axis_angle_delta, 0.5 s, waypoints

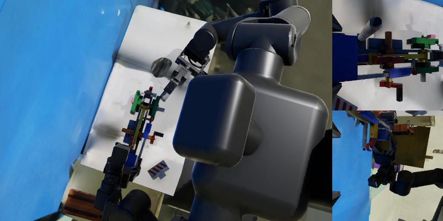R 208 -134 159, 29 94 19, -17 -15 97, 76. L 265 126 89, 2 -47 -88, -100 -3 -1, 76. Camera 124 99 1150, 6 -18 -98, -95 -32 0

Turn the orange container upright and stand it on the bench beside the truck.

right position: 0.0 0.0 0.0
left position: -0.2 2.3 4.4; rotation: -0.37 0.29 0.88 0.3; gripper: 7.8
